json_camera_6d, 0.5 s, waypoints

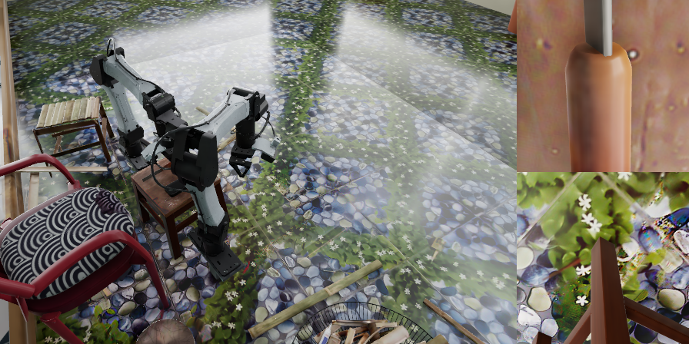R -39 -27 1059, -1 71 71, -24 69 -69, 94. L -302 -38 1171, 0 69 73, -70 -52 49, 18. Camera 1072, 0 -71 -71
{"right": {"position": [-0.039, -0.027, 1.059], "rotation": [0.970, 0.176, -0.166, -0.242, 0.685, -0.687], "gripper": 0.094}, "left": {"position": [-0.302, -0.038, 1.171], "rotation": [-0.713, 0.509, -0.483, -0.702, -0.516, 0.491], "gripper": 0.018}}

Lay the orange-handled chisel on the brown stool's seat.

{"right": {"position": [-0.040, -0.027, 1.059], "rotation": [0.970, 0.176, -0.166, -0.242, 0.686, -0.686], "gripper": 0.095}, "left": {"position": [-0.300, -0.028, 1.170], "rotation": [-0.721, 0.493, -0.487, -0.693, -0.508, 0.512], "gripper": 0.000}}
